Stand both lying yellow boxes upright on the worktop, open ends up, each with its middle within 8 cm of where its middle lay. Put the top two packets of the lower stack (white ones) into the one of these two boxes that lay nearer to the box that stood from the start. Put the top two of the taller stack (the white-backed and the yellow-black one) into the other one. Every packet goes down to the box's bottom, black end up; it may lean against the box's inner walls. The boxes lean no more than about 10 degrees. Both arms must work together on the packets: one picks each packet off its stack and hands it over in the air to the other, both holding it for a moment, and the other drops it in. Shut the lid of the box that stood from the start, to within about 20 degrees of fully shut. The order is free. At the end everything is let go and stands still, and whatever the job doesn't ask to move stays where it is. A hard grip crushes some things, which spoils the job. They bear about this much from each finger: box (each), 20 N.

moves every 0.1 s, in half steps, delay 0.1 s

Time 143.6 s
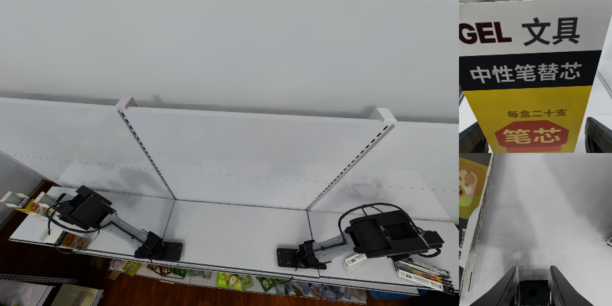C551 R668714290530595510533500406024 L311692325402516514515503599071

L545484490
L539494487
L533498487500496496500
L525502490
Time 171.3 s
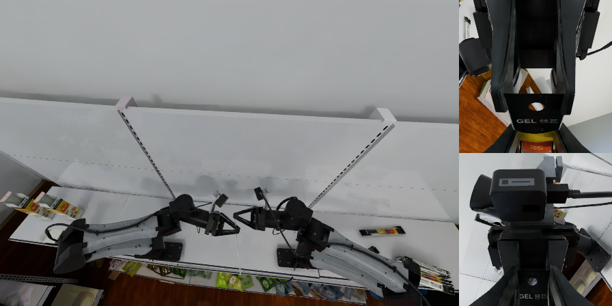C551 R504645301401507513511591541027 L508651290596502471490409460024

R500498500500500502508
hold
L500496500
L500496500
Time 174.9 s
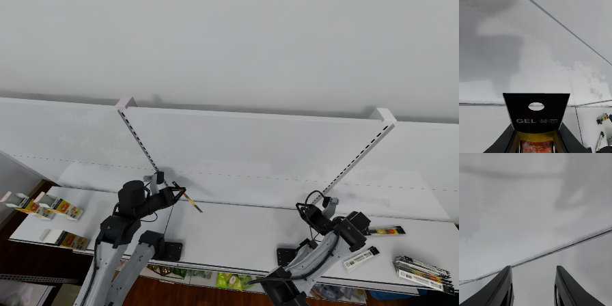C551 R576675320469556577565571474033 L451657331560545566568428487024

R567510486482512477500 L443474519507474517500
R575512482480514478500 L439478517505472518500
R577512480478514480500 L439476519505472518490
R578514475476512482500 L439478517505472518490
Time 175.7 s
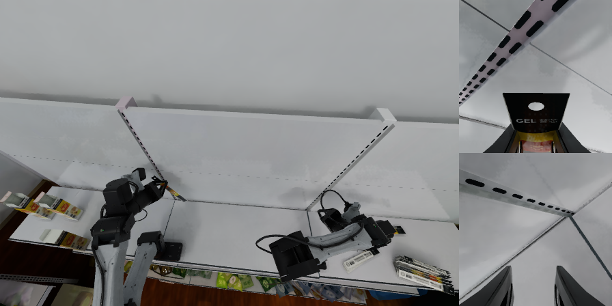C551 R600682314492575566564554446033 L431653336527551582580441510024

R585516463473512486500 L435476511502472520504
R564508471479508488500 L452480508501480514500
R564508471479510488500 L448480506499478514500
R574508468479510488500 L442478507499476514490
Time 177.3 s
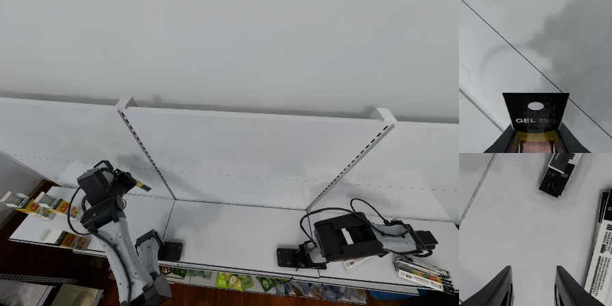C551 R642698296518593531548519414033 L396647340472554579578465551024

R587518455475522492500 L417462495500470520500
R563512463480518496500 L439470495499478514490
R553516465482516496500 L435468489499476516490
R555520467483516493500 L425462488501472518504
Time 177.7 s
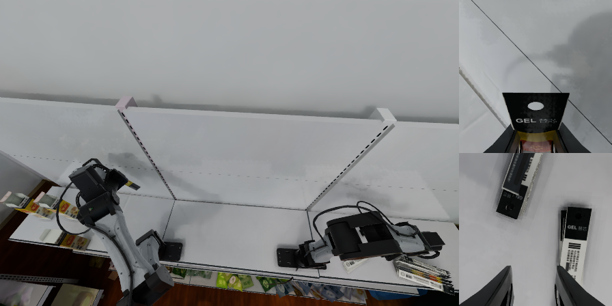C551 R653703291523595520541509409033 L384644339457552574573472563024

R559524467484516495500 L415458487502470520500
R544524472486514497500 L410462483500468520500
R536522479488510497500 L410464481498468520490
R529520484490508497500 L412460479498468520490
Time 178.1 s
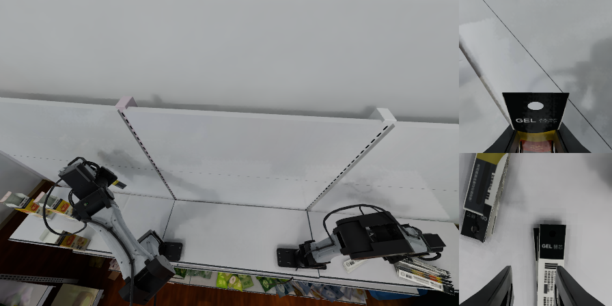C551 R658708288525596514536504407033 L371641338443548567566478572024

R517518489492506501500 L412458475498468520504
R509516491494504500500 L409456473498466522500
R505514494 L411456471500466522500
R501514494 L411458469498466520490
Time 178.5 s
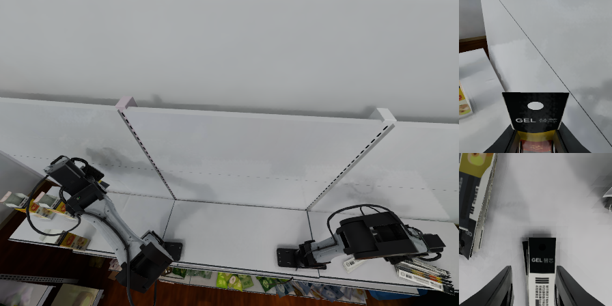C551 R661709287528595512535502406033 L357638337429543556555485582024

R496514494497502506500 L411460465498466520490
R496512494497502506500 L413454465500466522504
R498510494496502504500 L415456463500466520500
R498510494 L412458461498466520500
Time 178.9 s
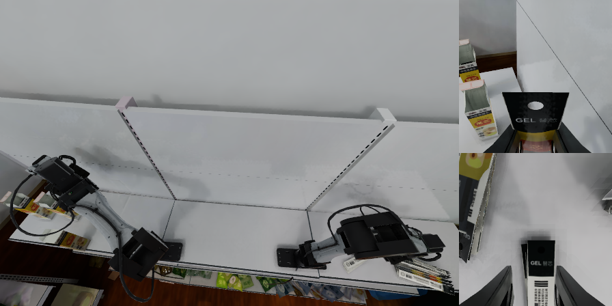C551 R661710287527595512534502406033 L343635333417536543542490590024

R498508496 L414458461498466520490
R498504498 L414460459498466520490
L416462459498466518504
L422466460499468516500
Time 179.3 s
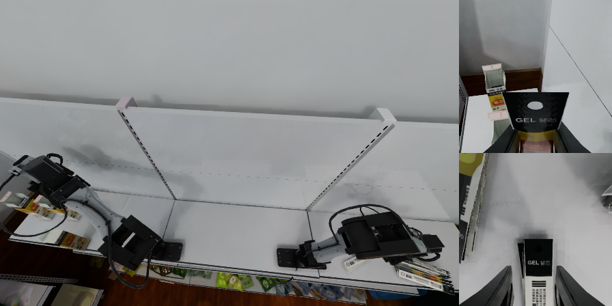C551 R660711287526596510533501406033 L329631329409528529529495596024

L433474467499472512500
L446480472499476510500
L454482476499480508490
L464482479499484506490
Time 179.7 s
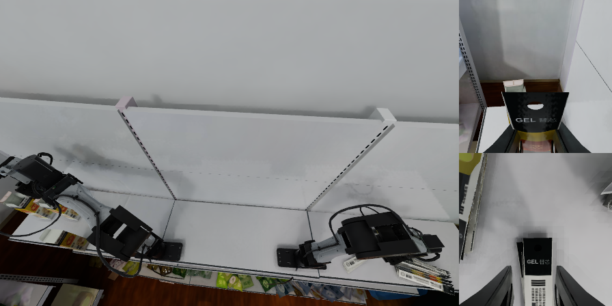C551 R660711287526596510533501406033 L319632326405525517517498598024

L471484484498488504504
L477486490500492504500
L479488492500492504500
L481490492500494504500
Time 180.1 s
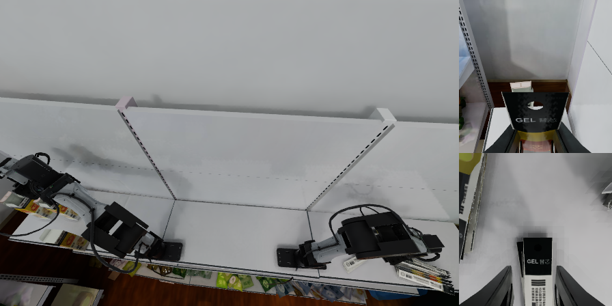C551 R660711287526596510533501406033 L317633325405526515515499599024

L483490491500494502490
L483492493
L484494495500494500504
L485490493
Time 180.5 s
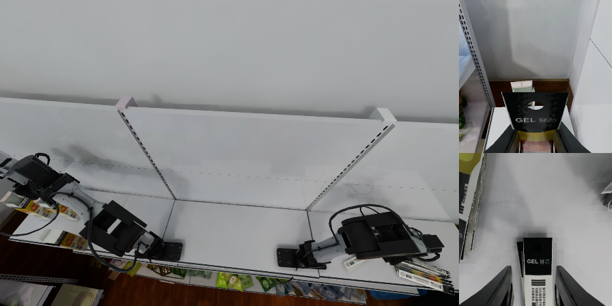C551 R660711287526596510533501406033 L315635325405527514514500599024

L487484493
L491480493502496504490
L491480493502496504490
L491482493502496504504
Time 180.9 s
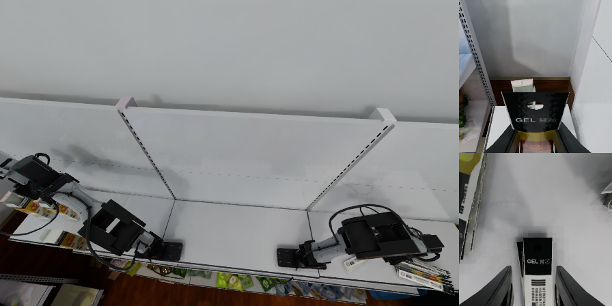C551 R660711287526596510533501406033 L315635325405527513514500599023

L491482493
L493484493
L496490494502498502490
L498496498
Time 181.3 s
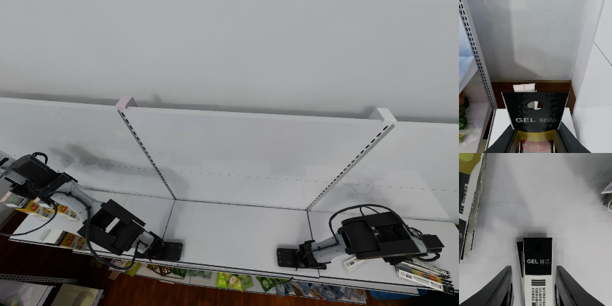C551 R660711287526596510533501406033 L314633325404526512513500599024

L498500500500500500504
hold
hold
L500498500500500500490
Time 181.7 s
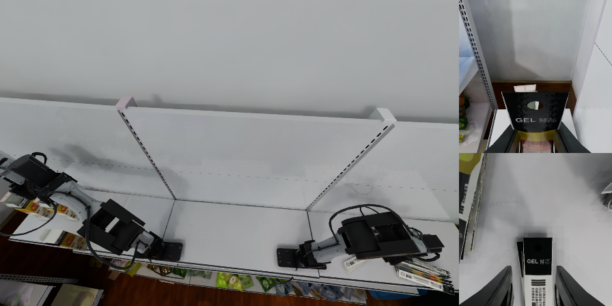C551 R660711287526596510533501406033 L314633324404526512513500599024

hold
L500500500500500500504
hold
hold
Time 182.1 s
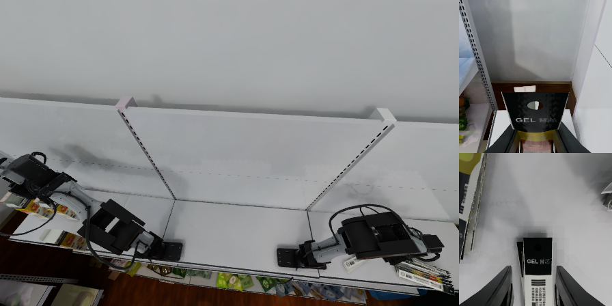C551 R660711287526596510533501406033 L314633325404525512513500599024

R504502500 L500506500500500498490
R508506499 L496510502
R514512501500500500506 L492520505498500496504
R520516502500498498506 L489530507498500494500
